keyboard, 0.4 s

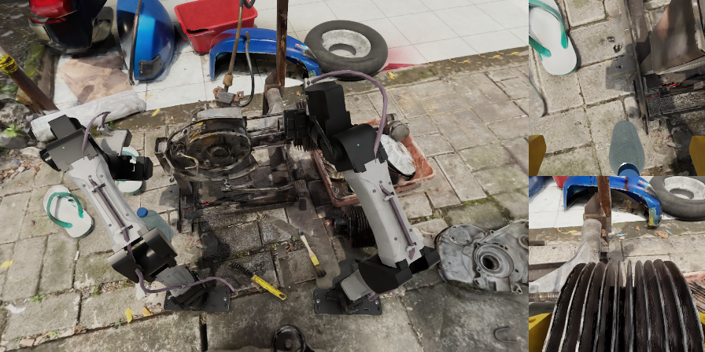R 100 507 507, -9 50 86, 99 -1 12, 83. L -388 629 431, 1 88 47, 100 0 -3, 94. Camera 939, -2 84 54, 100 2 0

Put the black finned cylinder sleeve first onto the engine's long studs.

R> f2 x41
